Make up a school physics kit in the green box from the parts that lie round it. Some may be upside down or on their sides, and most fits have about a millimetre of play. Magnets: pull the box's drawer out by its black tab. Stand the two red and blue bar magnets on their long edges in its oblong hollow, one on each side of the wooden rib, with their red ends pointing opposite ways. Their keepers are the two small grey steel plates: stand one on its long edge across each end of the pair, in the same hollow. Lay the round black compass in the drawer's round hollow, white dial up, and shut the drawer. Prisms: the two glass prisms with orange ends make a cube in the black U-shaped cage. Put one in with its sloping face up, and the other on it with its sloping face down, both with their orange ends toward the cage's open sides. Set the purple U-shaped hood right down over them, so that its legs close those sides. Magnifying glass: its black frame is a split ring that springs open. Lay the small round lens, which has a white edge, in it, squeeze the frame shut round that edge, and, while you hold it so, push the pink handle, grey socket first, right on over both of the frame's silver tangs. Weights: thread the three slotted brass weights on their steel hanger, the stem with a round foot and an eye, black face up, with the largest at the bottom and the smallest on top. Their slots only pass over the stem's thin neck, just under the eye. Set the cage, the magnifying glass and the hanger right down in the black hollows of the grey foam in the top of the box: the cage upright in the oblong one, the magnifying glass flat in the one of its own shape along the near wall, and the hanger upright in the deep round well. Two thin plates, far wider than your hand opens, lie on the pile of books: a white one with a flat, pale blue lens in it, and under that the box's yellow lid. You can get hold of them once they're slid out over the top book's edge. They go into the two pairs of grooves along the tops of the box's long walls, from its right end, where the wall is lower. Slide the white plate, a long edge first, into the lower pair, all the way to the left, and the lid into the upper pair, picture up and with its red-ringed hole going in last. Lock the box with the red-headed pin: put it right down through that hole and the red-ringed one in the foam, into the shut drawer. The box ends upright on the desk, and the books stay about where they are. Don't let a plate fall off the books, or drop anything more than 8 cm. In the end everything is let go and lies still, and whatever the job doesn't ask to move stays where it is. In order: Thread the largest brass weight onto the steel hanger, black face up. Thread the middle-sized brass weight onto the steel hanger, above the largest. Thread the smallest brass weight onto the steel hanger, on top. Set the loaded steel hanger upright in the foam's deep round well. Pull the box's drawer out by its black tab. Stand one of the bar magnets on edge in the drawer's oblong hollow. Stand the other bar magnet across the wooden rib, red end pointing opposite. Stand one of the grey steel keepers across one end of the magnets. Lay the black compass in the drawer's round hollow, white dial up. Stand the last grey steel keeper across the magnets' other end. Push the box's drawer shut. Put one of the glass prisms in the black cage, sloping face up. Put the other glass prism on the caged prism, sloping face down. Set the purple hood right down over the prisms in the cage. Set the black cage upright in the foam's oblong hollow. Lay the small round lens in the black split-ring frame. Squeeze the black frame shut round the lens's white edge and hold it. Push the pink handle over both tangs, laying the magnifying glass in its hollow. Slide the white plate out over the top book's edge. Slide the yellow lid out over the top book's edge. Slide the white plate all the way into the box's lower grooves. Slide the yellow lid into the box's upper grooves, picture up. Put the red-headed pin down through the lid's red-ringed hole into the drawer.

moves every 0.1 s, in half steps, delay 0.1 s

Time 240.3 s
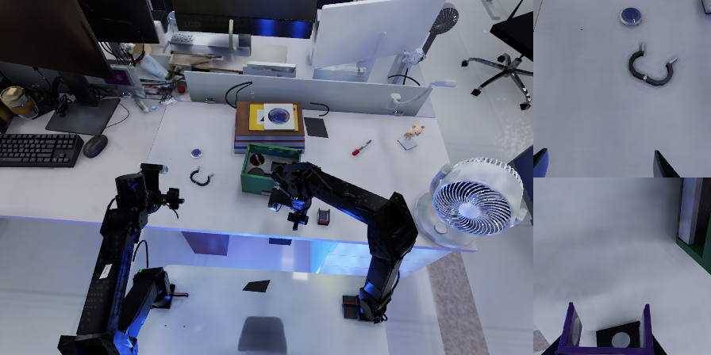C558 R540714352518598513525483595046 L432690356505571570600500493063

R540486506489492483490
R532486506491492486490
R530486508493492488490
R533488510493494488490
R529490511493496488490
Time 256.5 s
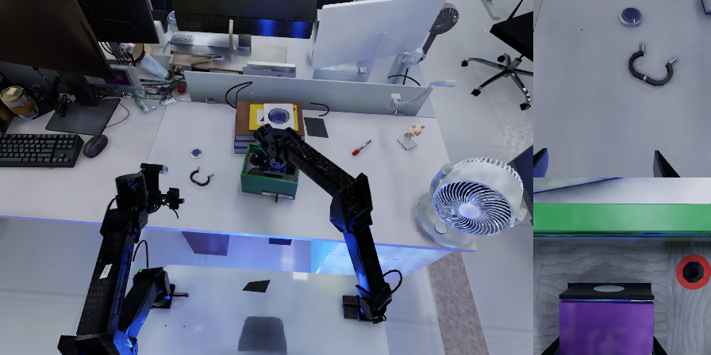C558 R520709390506594535598500483047 L432690356505571570600500493063

R500506500
R500506500
R500506500
R500506500
R500506500
R500504500
R500504500
R500504500
R500504500
R500504498
hold
R500500500
hold
R500498498
hold
R500500498500500500514
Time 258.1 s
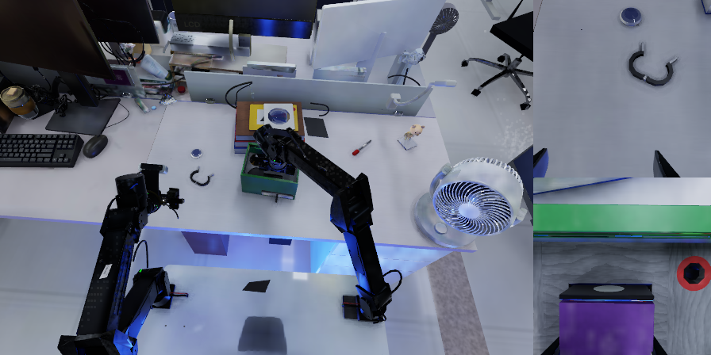C558 R520709390506593535599500483047 L432690356505571570600500493063

R500500498500500500508
hold
hold
hold
hold
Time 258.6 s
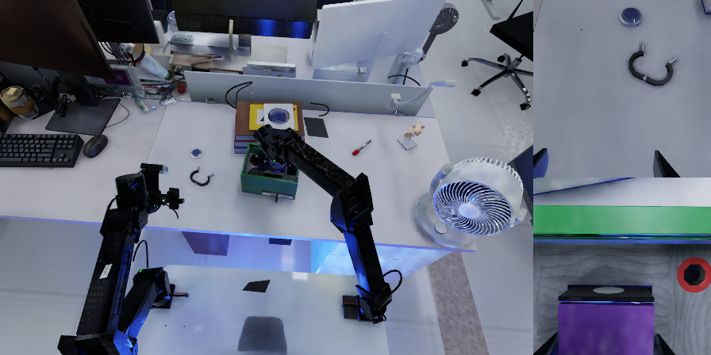C558 R520710390506593535599500483054 L432690356505571570600500493063

hold
R502470496 L503512526500506500500
R506442496 L507524554500512500500
R504446496 L509520550502512500500
R527464481504498500500 L509516552504514502500
R548476469508498498500 L509522562504518502500
R553474473512498499500 L511524565504518500500
